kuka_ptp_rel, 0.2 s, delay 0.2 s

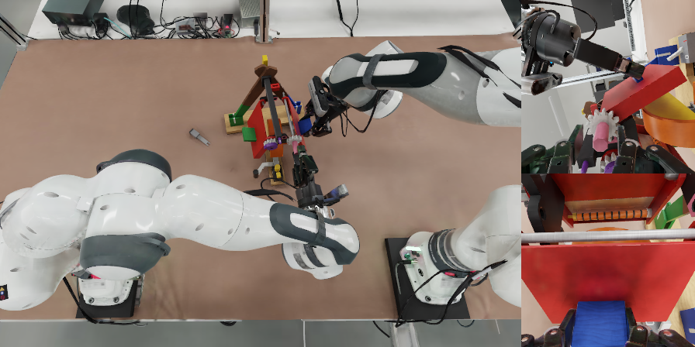R joints 74 9 -38 -133 60 140 -109, 403 -125 165, -8 51 -86, 99 17 1, 51. L joints -78 48 -18 -91 93 73 -38, 280 -87 228, 98 17 4, 1 17 -98, 37. Camera -53 19 934, 35 1 -94, 0 -100 -1

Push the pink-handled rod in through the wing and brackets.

R: GRIP(10.8)
L: PTP_REL {A1 -0.04, A2 -0.03, A3 0.13, A4 0.12, A5 -0.25, A6 0.08, A7 0.06}
L: GRIP(37.8)
